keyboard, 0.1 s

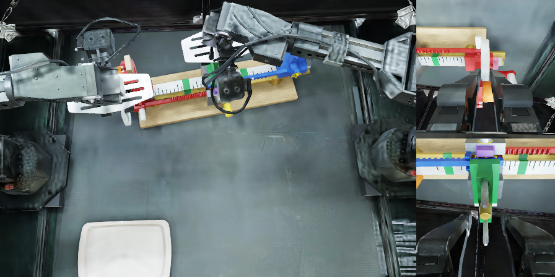R 18 666 380, -5 96 26, -98 0 -20, 36. L -180 656 257, -5 97 25, -98 1 -21, 9. Camera 885, 0 96 27, 100 0 0

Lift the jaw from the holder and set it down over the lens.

R> f2 w1 x1 L> x9
